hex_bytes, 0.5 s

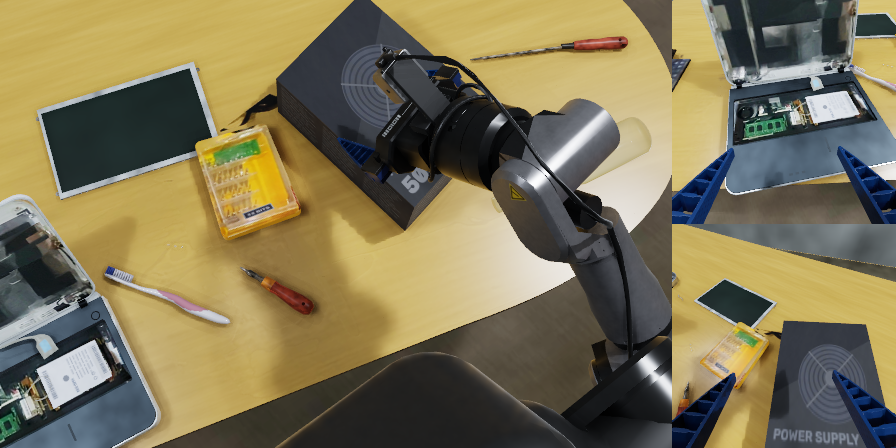R 43 917 403, -60 64 48, 61 -2 80, 96. L -388 1019 -23, -27 59 76, 94 1 33, 101. Camera 1128, 0 96 28, 100 0 0

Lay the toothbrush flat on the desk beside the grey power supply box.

76E246A8F9066B074A6A9800800800800800800000
